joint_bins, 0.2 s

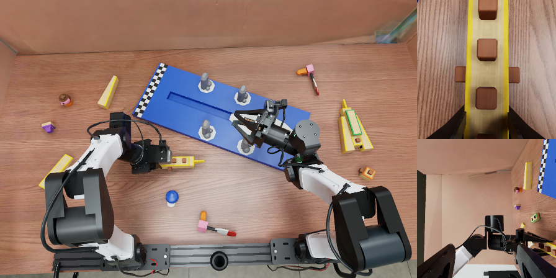R joints 9 90 30 58 -52 90, 345 -59 230, 48 88 -2, -2 -1 -100, 57. L joints 5 102 55 -44 28 94, 284 188 44, 2 -47 -88, -100 0 -2, 31. Camera 32 32 909, 36 -1 -93, -4 -100 0

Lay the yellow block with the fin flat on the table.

128 128 128 128 128 128 157 130 129 127 129 128 130 48
